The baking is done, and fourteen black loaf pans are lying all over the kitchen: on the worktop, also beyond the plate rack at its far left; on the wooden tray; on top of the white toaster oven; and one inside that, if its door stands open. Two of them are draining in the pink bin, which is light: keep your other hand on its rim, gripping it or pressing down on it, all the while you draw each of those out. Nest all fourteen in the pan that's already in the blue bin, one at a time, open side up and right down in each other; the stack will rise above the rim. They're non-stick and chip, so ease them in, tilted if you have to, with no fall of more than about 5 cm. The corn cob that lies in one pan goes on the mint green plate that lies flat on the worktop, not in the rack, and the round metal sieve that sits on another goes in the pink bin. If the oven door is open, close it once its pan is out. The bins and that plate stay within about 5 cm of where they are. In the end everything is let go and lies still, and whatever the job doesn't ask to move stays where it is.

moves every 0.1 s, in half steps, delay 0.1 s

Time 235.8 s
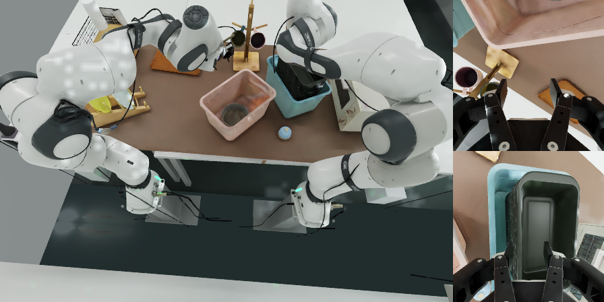C565 R574666441523593530588467534053e599595309 L493668431518587546414536464060e400596316

R497444410494498505509
R497462412494498505516
R498478422493498507508
R497496432493498507508
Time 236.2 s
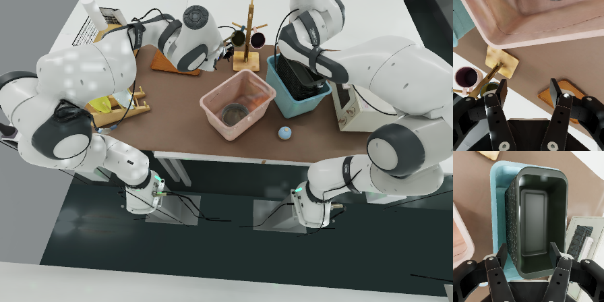C565 R574656434524592531588466533070e600595302 L493668431518587546414536464060e400596316

R498506440493498507500
R498512444490496505500
R499510446490496505500
R498508444493496507500
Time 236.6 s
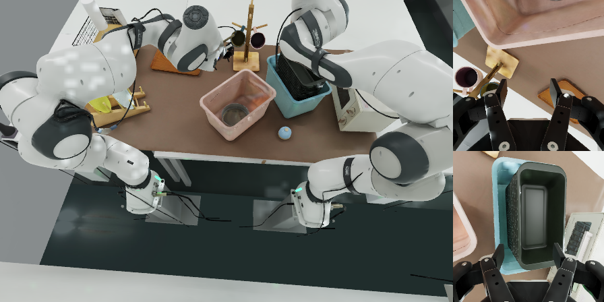C565 R574655431525592530588466533070e601596299 L493668431518587546414536464060e400596316

R497508446493498507500
R497510450493498507500
R497514454493496507500
R498516458493496507500
